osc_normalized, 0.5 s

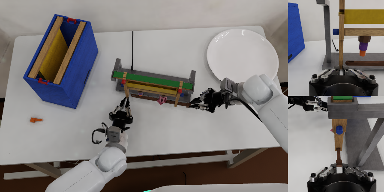R 517 -169 58, 14 61 -78, 98 -22 0, 16. L 555 87 48, 92 -19 -34, -20 -98 1, 10. Camera 108 26 1081, 40 -1 -91, -2 -100 0

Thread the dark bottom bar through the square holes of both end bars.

[0.002, 0.018, -0.002, 0.000, 0.000, 0.000, 1.00, 0.000, 0.000, 0.000, 0.000, 0.000, 0.000, 1.00]
